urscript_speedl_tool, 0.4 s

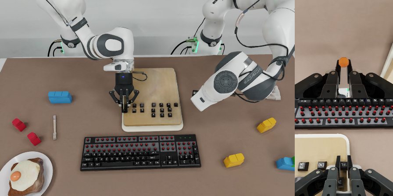R -84 829 534, 2 67 -74, -100 0 -3, 16. L 275 810 593, 9 87 48, -99 2 15, 14. Camera 876, 2 81 59, 100 -2 0

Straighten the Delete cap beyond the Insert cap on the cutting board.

speedl(in_tool([0.000, 0.000, 0.000, 0.00, 0.00, 0.00]), a=5) # right
rq_move(222) # right
speedl(in_tool([0.025, 0.000, 0.024, 0.00, -0.01, 0.00]), a=5) # left
rq_move(255) # left
